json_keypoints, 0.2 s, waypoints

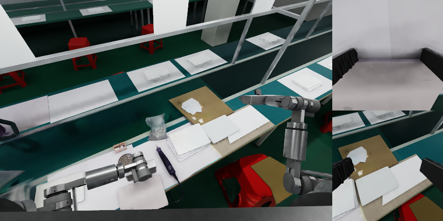R 723 -521 372, 76 -1 -65, 0 -100 2, 96. L 389 110 17, 0 0 -100, 31 -95 0, 96. Base. Camera 60 -2 1017, 66 -3 -75, -2 -100 2
{"right": {"points": [631.9, -519.6, 450.4, 723.0, -463.0, 371.3, 723.1, -579.0, 373.4]}, "left": {"points": [388.7, 110.4, 136.8, 406.4, 55.4, 16.8, 370.6, 165.4, 16.8]}, "base": [0.0, 0.0, 0.000]}

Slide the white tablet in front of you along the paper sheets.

{"right": {"points": [631.9, -519.5, 450.1, 723.0, -462.9, 371.0, 723.1, -578.9, 373.2]}, "left": {"points": [389.7, 111.1, 140.7, 407.2, 56.4, 20.5, 371.3, 166.3, 20.8]}, "base": [-0.1, -0.1, 0.001]}
